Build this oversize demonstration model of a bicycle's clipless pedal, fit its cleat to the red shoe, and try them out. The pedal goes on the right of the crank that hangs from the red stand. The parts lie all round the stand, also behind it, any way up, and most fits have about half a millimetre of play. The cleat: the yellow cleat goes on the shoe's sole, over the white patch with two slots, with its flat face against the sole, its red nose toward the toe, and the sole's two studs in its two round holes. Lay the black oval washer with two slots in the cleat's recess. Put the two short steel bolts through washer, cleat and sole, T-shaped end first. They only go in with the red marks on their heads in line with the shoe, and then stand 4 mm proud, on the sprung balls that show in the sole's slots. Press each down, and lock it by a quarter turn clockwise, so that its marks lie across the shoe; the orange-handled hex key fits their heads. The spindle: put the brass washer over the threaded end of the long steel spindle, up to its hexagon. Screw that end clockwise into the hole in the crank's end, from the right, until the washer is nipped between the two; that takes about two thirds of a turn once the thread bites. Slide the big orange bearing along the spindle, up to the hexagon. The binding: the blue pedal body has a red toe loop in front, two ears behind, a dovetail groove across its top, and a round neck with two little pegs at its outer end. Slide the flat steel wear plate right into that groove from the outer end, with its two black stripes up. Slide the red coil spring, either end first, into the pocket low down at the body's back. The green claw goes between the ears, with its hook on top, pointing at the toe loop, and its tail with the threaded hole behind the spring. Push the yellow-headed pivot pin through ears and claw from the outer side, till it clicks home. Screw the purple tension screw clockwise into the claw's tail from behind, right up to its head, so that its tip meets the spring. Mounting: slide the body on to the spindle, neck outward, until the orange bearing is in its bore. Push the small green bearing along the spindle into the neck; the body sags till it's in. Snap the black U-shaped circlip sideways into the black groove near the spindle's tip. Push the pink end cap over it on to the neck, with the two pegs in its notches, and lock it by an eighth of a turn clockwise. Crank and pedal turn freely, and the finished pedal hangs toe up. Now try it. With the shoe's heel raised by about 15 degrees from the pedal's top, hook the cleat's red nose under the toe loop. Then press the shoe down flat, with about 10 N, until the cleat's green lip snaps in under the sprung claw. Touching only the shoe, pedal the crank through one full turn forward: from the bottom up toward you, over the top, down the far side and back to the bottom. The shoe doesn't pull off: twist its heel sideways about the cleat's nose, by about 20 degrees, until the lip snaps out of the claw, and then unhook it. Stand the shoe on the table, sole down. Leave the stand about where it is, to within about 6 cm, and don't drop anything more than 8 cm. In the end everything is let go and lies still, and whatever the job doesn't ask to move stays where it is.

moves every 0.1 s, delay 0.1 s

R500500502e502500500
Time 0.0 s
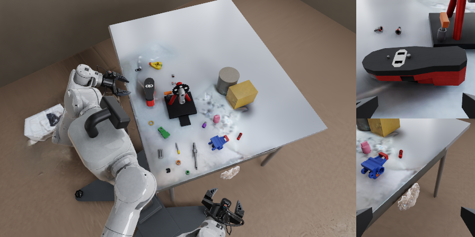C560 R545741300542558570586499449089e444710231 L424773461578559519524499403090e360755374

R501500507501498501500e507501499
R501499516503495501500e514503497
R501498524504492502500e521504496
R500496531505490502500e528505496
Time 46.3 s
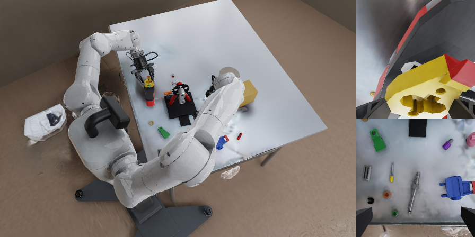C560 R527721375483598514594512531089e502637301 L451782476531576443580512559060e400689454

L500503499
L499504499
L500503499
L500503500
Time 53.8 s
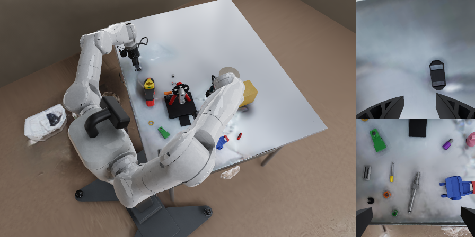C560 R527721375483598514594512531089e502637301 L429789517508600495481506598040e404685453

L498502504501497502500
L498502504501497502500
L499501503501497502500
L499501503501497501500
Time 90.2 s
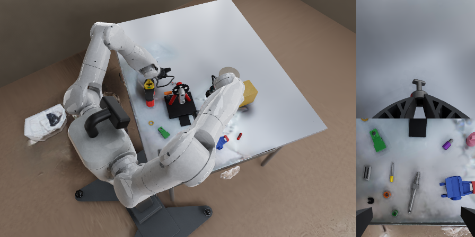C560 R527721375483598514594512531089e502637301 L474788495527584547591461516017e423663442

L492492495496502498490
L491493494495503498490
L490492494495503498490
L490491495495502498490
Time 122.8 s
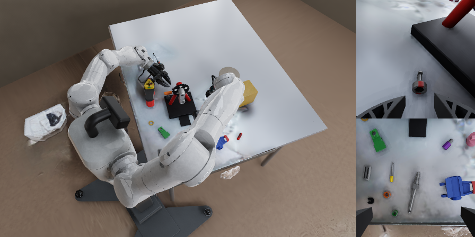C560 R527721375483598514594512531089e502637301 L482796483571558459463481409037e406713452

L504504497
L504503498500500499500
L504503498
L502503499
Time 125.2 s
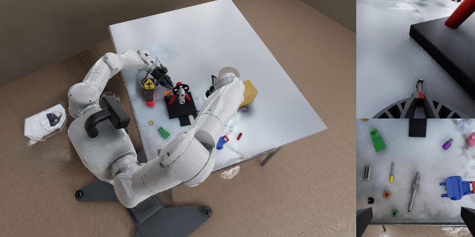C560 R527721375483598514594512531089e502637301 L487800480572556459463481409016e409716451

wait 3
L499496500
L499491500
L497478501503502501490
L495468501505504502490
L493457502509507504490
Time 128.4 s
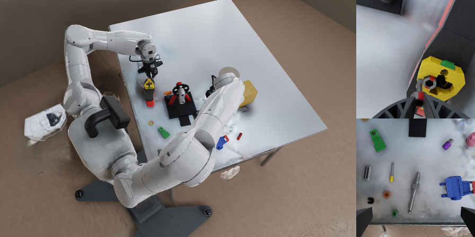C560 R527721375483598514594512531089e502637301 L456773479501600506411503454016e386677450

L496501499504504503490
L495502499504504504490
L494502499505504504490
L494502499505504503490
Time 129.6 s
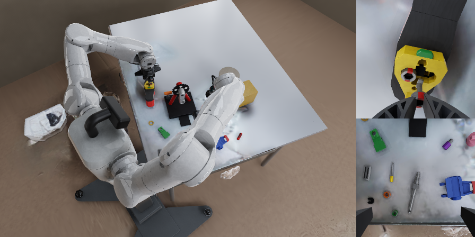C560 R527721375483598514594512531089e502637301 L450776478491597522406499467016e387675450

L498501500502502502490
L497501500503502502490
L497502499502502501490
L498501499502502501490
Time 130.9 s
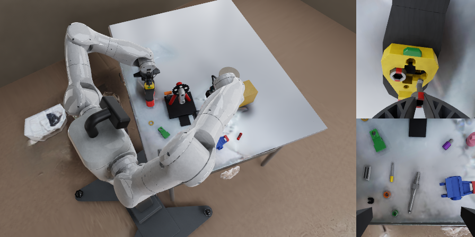C560 R527721375483598514594512531089e502637301 L447777478487595530404496473016e388674450

L500503499
L500503499
L500503499
L500503500
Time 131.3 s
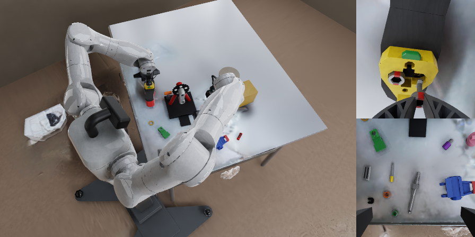C560 R527721375483598514594512531089e502637301 L447778478487595530404496473016e389674450

L500503500
L500503500
L501504500
L501503500
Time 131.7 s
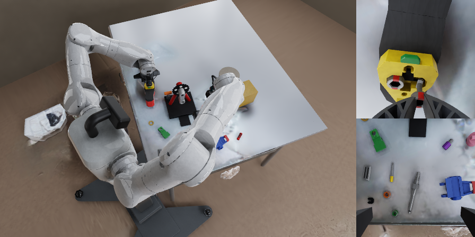C560 R527721375483598514594512531089e502637301 L447779478487595530404496473016e389675450

L500502500
L501502500
L501502500
L501502500
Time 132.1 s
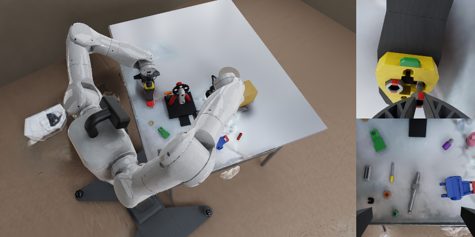C560 R527721375483598514594512531089e502637301 L447781478487594530404495473016e390675450

L501502500
L501503499
L500500500
hold
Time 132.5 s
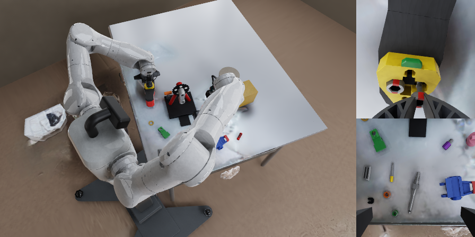C560 R527721375483598514594512531089e502637301 L447781478487594531404496473016e390675450

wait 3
L500500499
L501501499
L501501499500503499490
L501500499500506498490
L501500499500498500490
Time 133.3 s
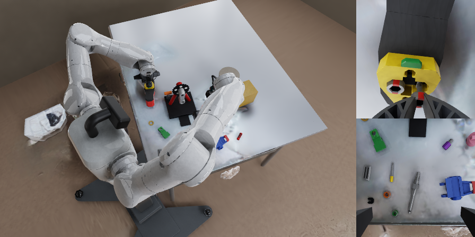C560 R527721375483598514594512531089e502637301 L447781478489594531403496476016e390675450

L500500498500488502490
L500501499500495501490
L500501500500505499490
L499501500500508499490
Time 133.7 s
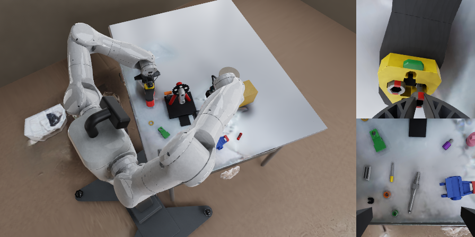C560 R527721375483598514594512531089e502637301 L447781477486594530405495469016e391675451

L500500501500507499490
L501499501500497500490
L502499501500487502490
L503499501500495501490
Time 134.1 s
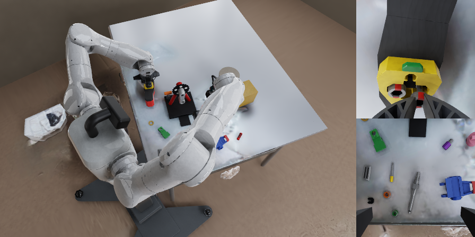C560 R527721375483598514594512531089e502637301 L447781477487595529404496471016e389675450

L502500500501506499490
L500500499501508498490
L500499499500507498490
L500499500500501500490
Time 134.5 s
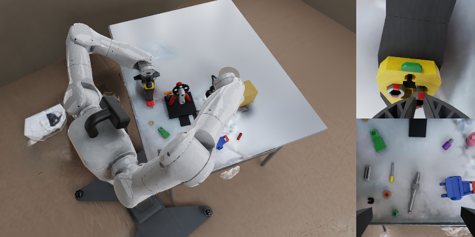C560 R527721375483598514594512531089e502637301 L447782477489595531403497476016e389675450

L500499501500494501490
L501499502500496501490
hold
hold
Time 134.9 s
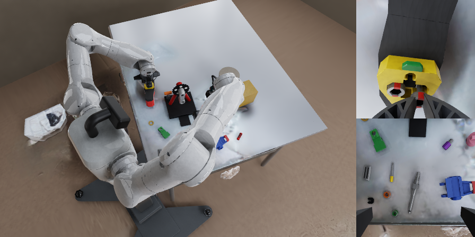C560 R527721375483598514594512531089e502637301 L447781477488595530404496473016e390675450

hold
L501501500
L501502500
L501503500
L501502500
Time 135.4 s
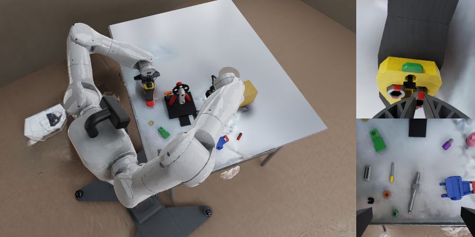C560 R527721375483598514594512531089e502637301 L447782477487595530404496473016e390675450

L500503500
L500503500
L500503500
L500503500
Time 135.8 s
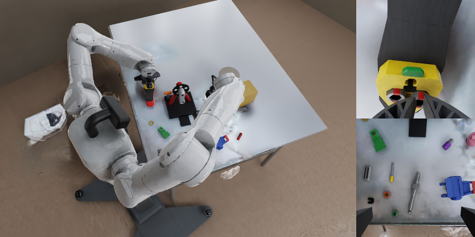C560 R527721375483598514594512531089e502637301 L447783477487595530404496473016e391676451

hold
hold
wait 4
L500501500501500500514
L500501500501500500505
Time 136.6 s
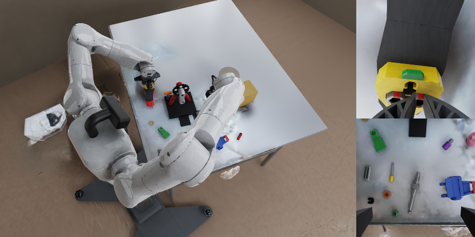C560 R527721375483598514594512531089e502637301 L447784477487594530404496473017e391676451

hold
hold
hold
hold
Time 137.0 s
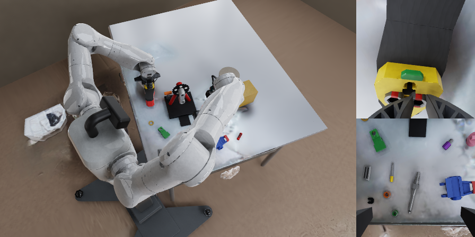C560 R527721375483598514594512531089e502637301 L447784477487594531404496473021e391676451

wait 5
L501495498
L502490497
L503483496499506501500
L503480495498512503500
L503485498498513504500
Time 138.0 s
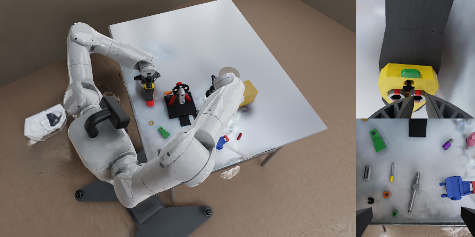C560 R527721375483598514594512531089e502637301 L448781475487594530403494477021e391674450

L502493500499513504500
L500497501499513504500
L500497500499513504500
L501496501499513504500
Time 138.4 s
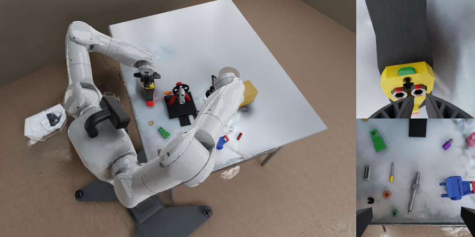C560 R527721375483598514594512531089e502637301 L448777474488595530401487500021e390672449

L501497500498513504500
L500498501497527509500
L500498502495542513500
L500498502494546515500
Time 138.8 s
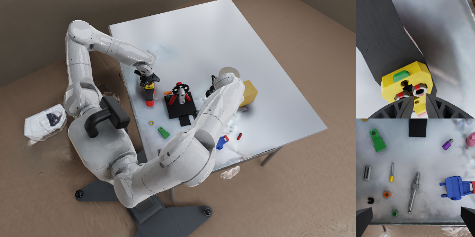C560 R527721375483598514594512531089e502637301 L448777474488595530409477535021e391670449

L500497502495546515500
L503497502497533509500
L504498499497520504500
L505499498497518503500
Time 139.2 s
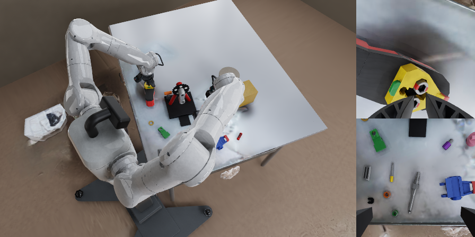C560 R527721375483598514594512531089e502637301 L449776474488595530448469580021e392668448

L507498498497518503500
L510498496497512500500e505492497
L512498494497506497500e508488496
L512496496498505497500
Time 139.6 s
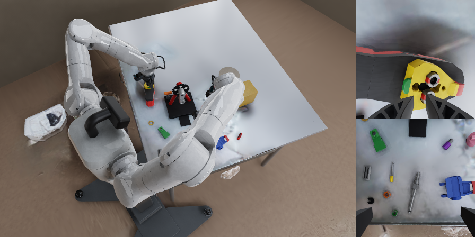C560 R527721375483598514594512531089e502637301 L451777472492596527467472590021e392668448

L514497495498505497500
L514497494497504496500
L510498496498503497500e507489495
L510498496498502497500e511485494
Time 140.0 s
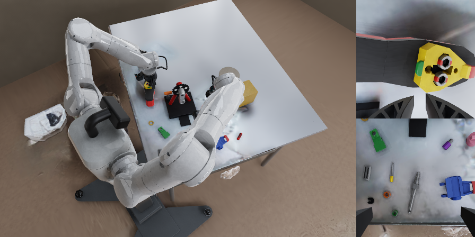C560 R527721375483598514594512531089e502637301 L457776469499597523472478593021e393666447

L511496498499502496500
L513497497498501495500
L514497494497500495500e506493497
L515497494498500495500e508491496
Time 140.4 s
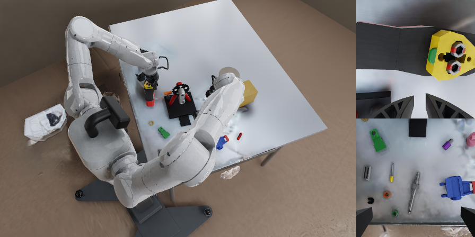C560 R527721375483598514594512531089e502637301 L462776466505598519473483595021e395663446

L513497496499501496500
L512498495498501496500
L512498495498501496514
L511498496498501496514e504495498
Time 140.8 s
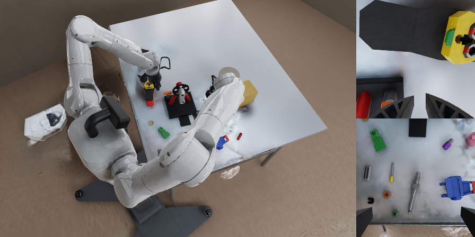C560 R527721375483598514594512531089e502637301 L466775464510598516474487596021e397662446

L511498496498501496508e505494497
L508497499499500497500
L508497499499500497500
L509498498499500497500
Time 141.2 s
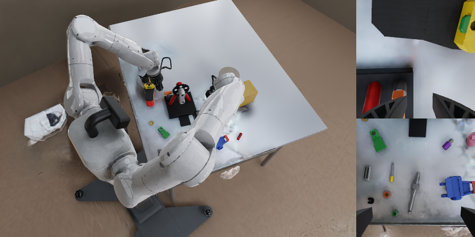C560 R527721375483598514594512531089e502637301 L470775462516598512474492596034e398661445

L509498498499500497500
L507499498498500497500
L506498498
L506498499499500498500e503497498
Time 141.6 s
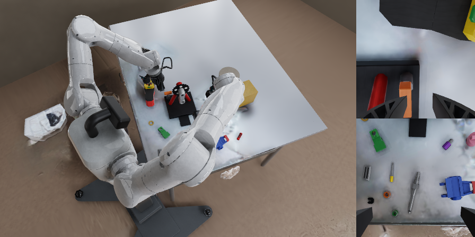C560 R527721375483598514594512531089e502637301 L473774460519598510474495597034e398661445

L506499499e503496498
L504499500500500499500
L504498500500500498500
L505498499
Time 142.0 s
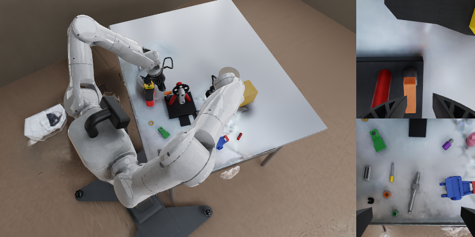C560 R527721375483598514594512531089e502637301 L475774460521597509475497597034e399661445

L505499498499500498500
L505499499
L504499499499501498500
L505498499
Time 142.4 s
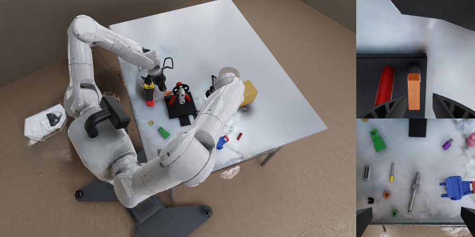C560 R527721375483598514594512531089e502637301 L476774459523597508475498597034e398661445

L505498500
L505498499500500498500
L505499499
L504499499
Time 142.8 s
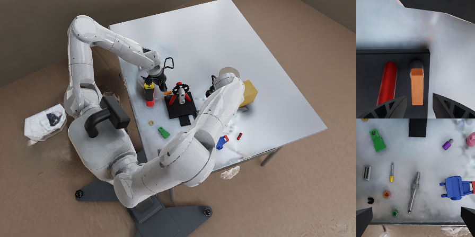C560 R527721375483598514594512531089e502637301 L477774458525597507476499597034e398661445

L503499500
L502499501
L501499501
L501499501
L501499501
L501499501
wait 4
L502503501
L503507501
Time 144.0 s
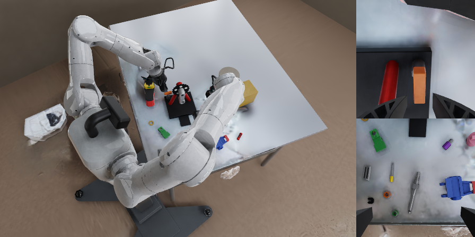C560 R527721375483598514594512531089e502637301 L478774458525597507476499597034e399661446

L501506500
L501506500499500501500
L502507501
L501508500
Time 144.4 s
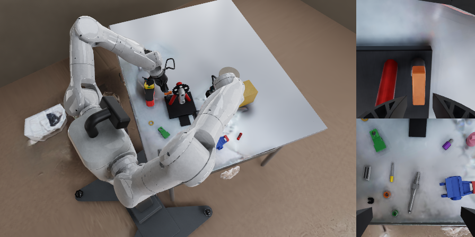C560 R527721375483598514594512531089e502637301 L479776459525597506475500597034e401662446

L501508500
L501507500500501501500
L501506500
L501505500
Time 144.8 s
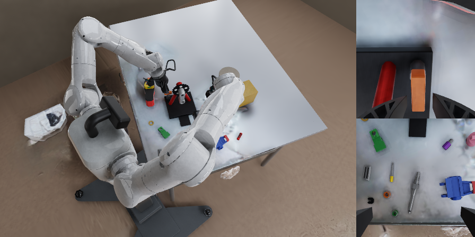C560 R527721375483598514594512531089e502637301 L480779459524597506476500597034e403664447

L501504500
L500503499
L501504499
L501504500
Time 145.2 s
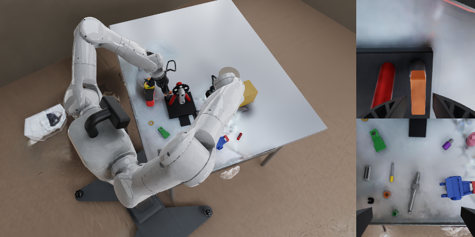C560 R527721375483598514594512531089e502637301 L480780459524597506476500597034e404664447

L500504500
L500504500
L501504500500500501500
L501504500
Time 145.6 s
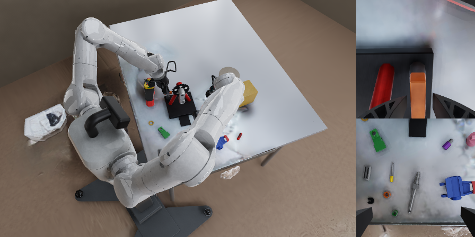C560 R527721375483598514594512531089e502637301 L481781459524597506476500597034e405665447

L501504499
L500504499
L500504500
L500504500
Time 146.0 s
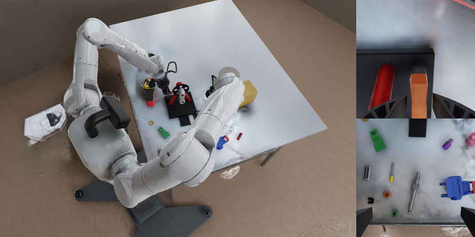C560 R527721375483598514594512531089e502637301 L481783459524597506476500597034e406665447

L501503500
hold
hold
L500501499500501500465
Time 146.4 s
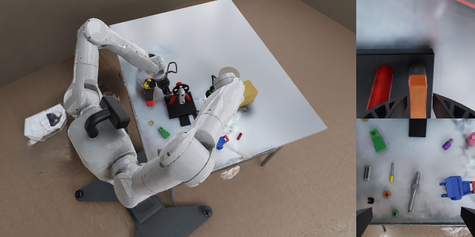C560 R527721375483598514594512531089e502637301 L481784459524597506476500597034e407666447

L500501499500501500465
L499500499500500501479
L499500499499500501487
L499500500500500500487
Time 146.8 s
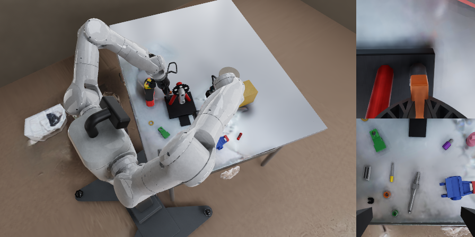C560 R527721375483598514594512531089e502637301 L481784459524597506476500597013e407666447

L499501500500500500487
hold
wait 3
L499497500
L500494500
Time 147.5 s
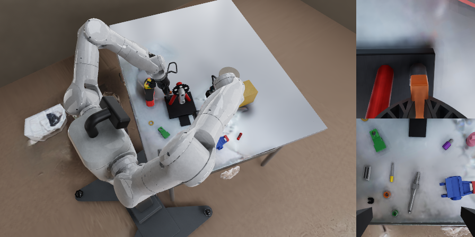C560 R527721375483598514594512531089e502637301 L481784459523597506476500597013e407666447

L500487500
L500481500
L500477501
L499476502
